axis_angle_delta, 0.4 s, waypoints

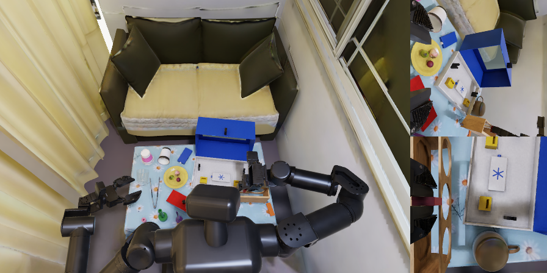R 304 -181 211, 14 6 -99, -5 -100 -7, 12. L 330 346 248, 50 -79 -35, -85 -53 0, 65. Camera -143 45 1392, 54 -3 -84, -5 -100 1

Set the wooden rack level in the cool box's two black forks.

right position: 1.6 2.4 2.1; rotation: 0.15 -0.99 0.07 25.3; gripper: 0.0
left position: 0.0 0.0 0.0; rotation: -0.11 -0.93 0.35 0.1; gripper: 6.6
